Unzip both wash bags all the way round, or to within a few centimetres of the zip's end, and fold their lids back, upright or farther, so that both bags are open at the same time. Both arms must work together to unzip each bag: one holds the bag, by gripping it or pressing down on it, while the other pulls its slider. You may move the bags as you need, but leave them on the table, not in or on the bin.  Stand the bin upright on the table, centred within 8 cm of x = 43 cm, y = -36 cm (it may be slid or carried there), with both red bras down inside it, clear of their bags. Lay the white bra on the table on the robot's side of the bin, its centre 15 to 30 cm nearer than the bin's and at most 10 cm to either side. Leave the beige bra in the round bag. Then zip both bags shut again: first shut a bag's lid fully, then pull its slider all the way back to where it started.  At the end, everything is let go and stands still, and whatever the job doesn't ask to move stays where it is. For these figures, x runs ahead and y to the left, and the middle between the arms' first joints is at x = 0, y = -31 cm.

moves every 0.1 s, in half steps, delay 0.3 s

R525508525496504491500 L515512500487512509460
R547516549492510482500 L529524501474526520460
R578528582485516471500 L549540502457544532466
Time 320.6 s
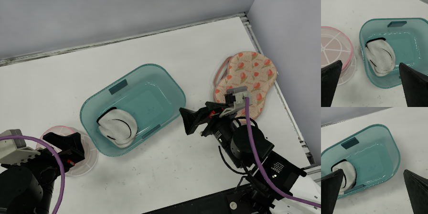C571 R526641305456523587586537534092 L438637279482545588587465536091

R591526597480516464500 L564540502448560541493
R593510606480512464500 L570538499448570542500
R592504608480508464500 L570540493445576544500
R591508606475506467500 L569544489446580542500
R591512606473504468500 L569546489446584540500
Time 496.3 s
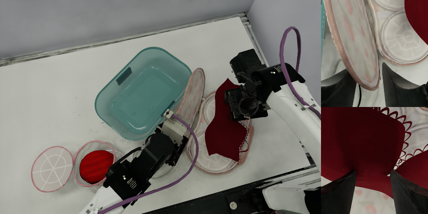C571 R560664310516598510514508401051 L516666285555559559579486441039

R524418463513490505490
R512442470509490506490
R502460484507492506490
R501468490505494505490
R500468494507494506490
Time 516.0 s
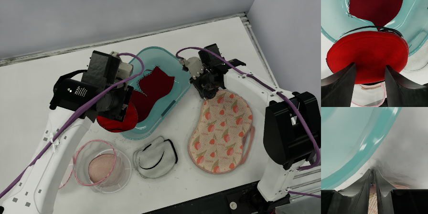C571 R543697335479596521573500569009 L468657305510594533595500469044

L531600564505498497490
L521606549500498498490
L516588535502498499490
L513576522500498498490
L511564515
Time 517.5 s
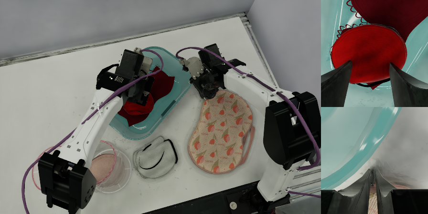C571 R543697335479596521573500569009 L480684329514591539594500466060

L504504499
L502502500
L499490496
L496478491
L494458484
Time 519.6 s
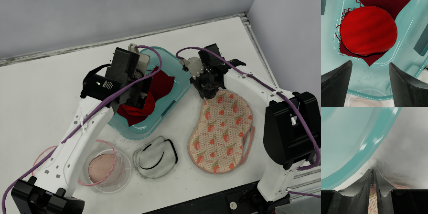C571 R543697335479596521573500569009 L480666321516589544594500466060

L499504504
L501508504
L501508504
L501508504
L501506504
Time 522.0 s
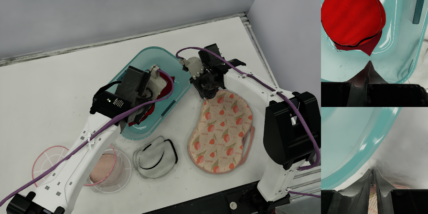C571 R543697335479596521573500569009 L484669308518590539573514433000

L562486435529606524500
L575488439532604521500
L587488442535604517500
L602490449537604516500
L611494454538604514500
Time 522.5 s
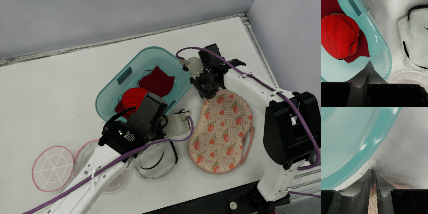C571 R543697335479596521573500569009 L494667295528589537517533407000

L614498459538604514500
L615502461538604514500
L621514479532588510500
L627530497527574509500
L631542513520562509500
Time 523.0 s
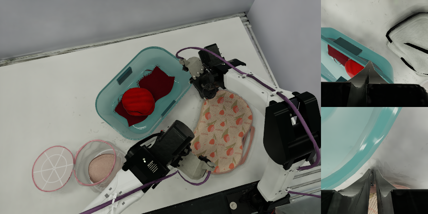C571 R543697335479596521573500569009 L512669286539586533457548424000

L637534522521556505500
L639516521522554502500
L638510517521552499500
L619508512517546498500
L596510506513540499500
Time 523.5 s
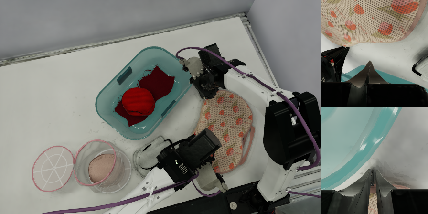C571 R543697335479596521573500569009 L535677287544585528427552456000

L556520498506526500500
L533526494502518499500
L518538488499512498500
L514550487499508498500
L508568485496506499500
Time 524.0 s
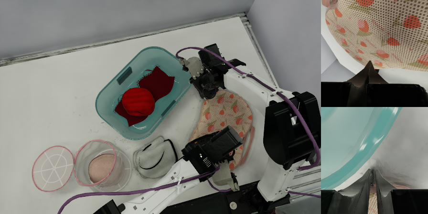C571 R543697335479596521573500569009 L552682290549583527419555478000

L506580483494506500500
L490590473487506509500
L476594463482504516500
L454604447473502526500
L428638428462500538500
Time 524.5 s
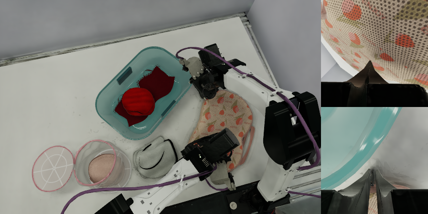C571 R543697335479596521573500569009 L553690291550583527419555480000

R500500502 L402666407452498550500
L377694390443496560500
R501500502 L348718368432494572500
R501500504 L318744346423492586500
L320742347423492584500
L322738349423492584500
L322736349424492582500
L324736350424492582500
L324736350424492582500
L324736350424492582500
L322736349424492582500
L324736350424492582500
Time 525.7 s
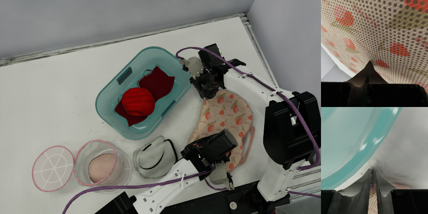C571 R543697335480596521573500569009 L553692291550582527419556481000

L322736349424492582500
R509500513502514500493 L324736350424492582500
R521500524502528500493 L324736350424492582500
R538500537502548500493 L324736350424492582500
R554500549502566500493 L322736349423492584500
R565498552502578500492 L324736350424492582500
R570500549502586500492 L324736350424492582500
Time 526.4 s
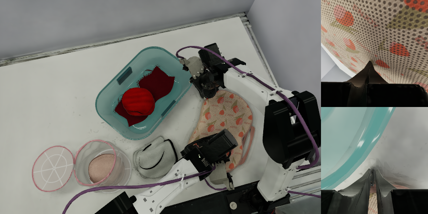C571 R544697336480596521575501567009 L553692291550582527419556481000

R575500538502588500492 L322736349424492582500
R577500532502590499492 L324736350424492582500
R580500518502590499492 L324736350424492582500
R584500509502590499492 L324736350424492582500
R587500499502588499492 L324736350424492582500
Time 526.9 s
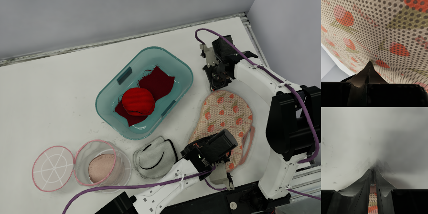C571 R554697344489596526593501537009 L553692291550582527419556481000

R589500490503588497492 L324736350424492582500
R590500480503588495492 L322736349424492582500
R593500474506588493492 L324736350424492582500
R596500465506586491492 L322736349424492582500
R593500458506586491492 L324736350424492582500
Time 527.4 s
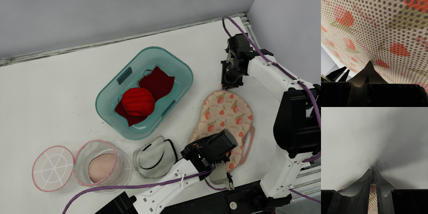C571 R568697345501597526599503488009 L553692291550582527419556481000

R589498448505584489492 L324736350424492582500
R583498441505584489492 L322736349424492582500
R577498433505584489492 L322736349424492582500
R570498427502584490492 L324736350424492582500
R558498420502582492492 L322736349424492582500
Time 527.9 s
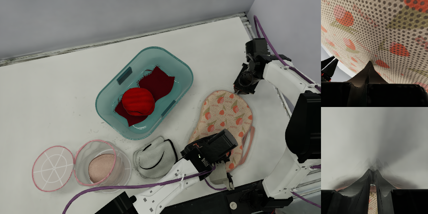C571 R581697339512597522584502446009 L553692291550582527419556481000

R550498416502582492492 L324736350424492582500
R543498406502582492492 L322736349424492582500
R533498401500582494492 L324736350424492582500
R522498396500580494492 L322736349423492584500
R512498396499578496492 L324736350424492582500
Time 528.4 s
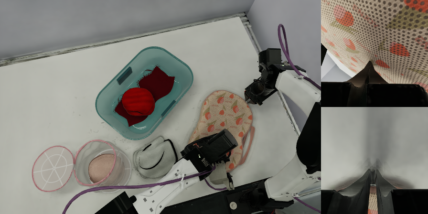C571 R591697329522596515555501416009 L553692291550582527419556481000

R502498393499572498492 L324736350424492582500
R493498389496568499492 L322736349424492582500
R483498388496564499492 L322736349424492582500
R475498388496562501492 L324736350424494582500
R465498388495554503492 L324736348424494582500
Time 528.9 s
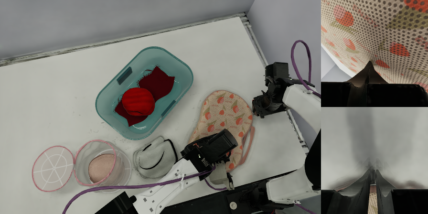C571 R596697316530595506516501401009 L553692291550582527419555481000

R462498391495546503492 L324736348424494582500
R457498392493538502492 L324736348424494582500
R456498390493532504492 L324736348424494582500
R455500385489526503492 L325736346422494581500
R456502380486520505492 L325738346422494581500
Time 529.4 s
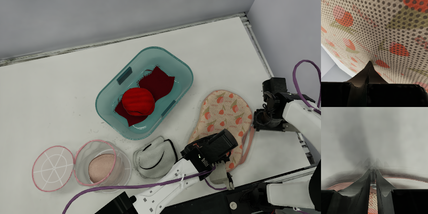C571 R594697303532595498483504402009 L553692291550582528419555480000

R459506386484514506492 L327738345422494581500
R462508391480510507492 L327740345422494581500
R470510408477504509492 L327740345422494581500
R475510421477500509492 L329740345420494581500
R477512428477496509492 L329742345420494581500
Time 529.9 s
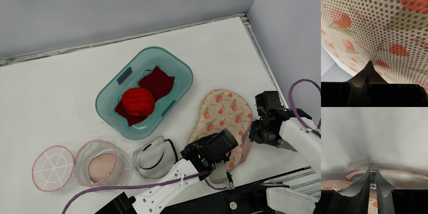C571 R589695293533595499467510406009 L553691292549582529419555480000

R479512429477494509492 L329742345420494581500
R479512429477494509492 L327742345420494581500
R478512431477492509492 L329742345420494581500
R478512431477492509492 L329742345422494579500
R478512431477492509492 L329742345422494579500
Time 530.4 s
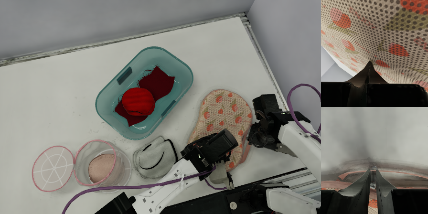C571 R588695291533594498463511408009 L553691292549583529419555480000

R478512431477492509492 L329742345422494579500
R485512447477496509492 L357694371434496566500
R489510462477500509492 L386646397447496553500
R493510478479504511492 L414598423461498540500
R498508493479508509492 L443554448474498529500
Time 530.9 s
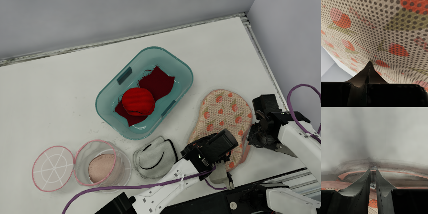C571 R588695291533594497462511408009 L553691292549583529419555480000

R499506496484506506492 L471510474486498515500
R500504492489502503492 L502462499498500501500
R502504484491502502492 L503430495
R505506479492502500492 L503402495
R508506475490502498493 L501414494
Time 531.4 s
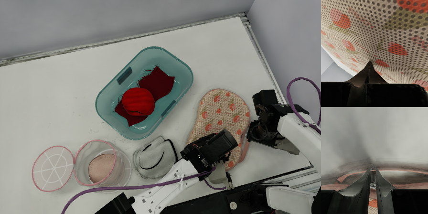C571 R586696292528596491460503408009 L551691292547583529418553479000

R511506474489502495493 L497436489
R510506476489500495493 L473462475496504493500
R511504480491500496493 L455472466496504484500
R511504480491500496493 L461470467496506483500
R511504482491500496493 L486450484501504480500
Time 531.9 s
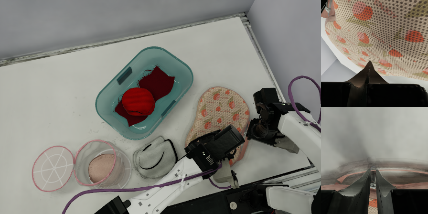C571 R586695293526596491460503409009 L553684292546584529417552479000

R513504499491482496493 L511436505505504479500
R516504518491464496493 L511446505504502484500
R516504543493440494493 L503458497501502490500
R515504564496424493493 L499460496500502492500
R507504576498412493493 L499464496500502492500
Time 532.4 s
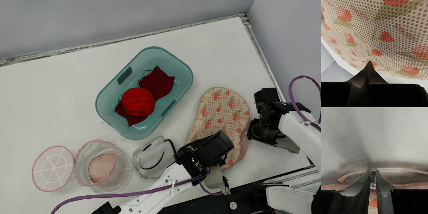C571 R586695293526596491460502408009 L547685288548583527418554479000

R500504582500408492493 L499472498500502494500
R489504582500404492493 L498488500
R480504579500404492493 L498506500
R466504576500402492493 L497514497
R458504574502404492493 L497514497
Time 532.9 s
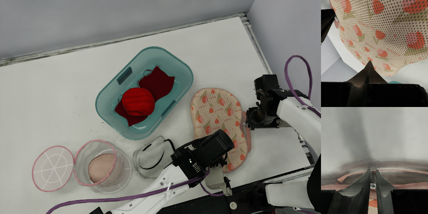C571 R586695306527596501502500400009 L548679288553580527421559481000

R448504567501404494493 L497514497
R439504561501404494493 L498512500
R430504556501404496493 L498510500
R423504551501406496493 L498510500
R418506539501406496492 L498510500
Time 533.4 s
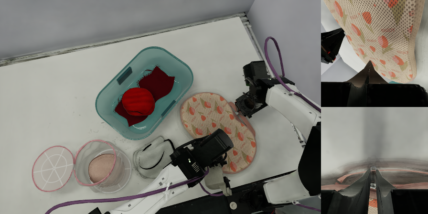C571 R580695318525596514549500413009 L548679288554580526422559481000

R415506532502406499492 L498510500
R412506521502406499492 L498510500
R409504516502406499492 L498510500
R407504507504408499492 L498510500
R407504501504406499492 L498510500
